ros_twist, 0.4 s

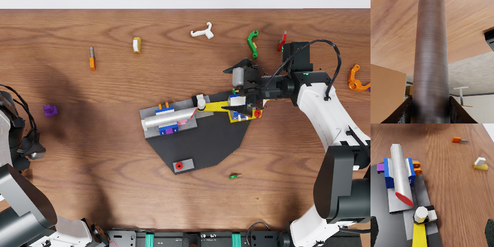R 387 -87 169, 16 87 -46, 97 -7 22, 94. L 157 478 142, -50 43 -75, -65 -76 0, 30. Camera 41 24 908, 32 0 -95, 0 -100 0

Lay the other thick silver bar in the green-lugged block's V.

right_twist: {linear: {x: -0.041, y: -0.049, z: -0.002}, angular: {x: 0.10, y: 0.07, z: -0.32}}
right_gripper: {position: 0.095}
left_twist: {linear: {x: 0.118, y: -0.080, z: -0.006}, angular: {x: -0.13, y: -0.41, z: -0.18}}
left_gripper: {position: 0.000}
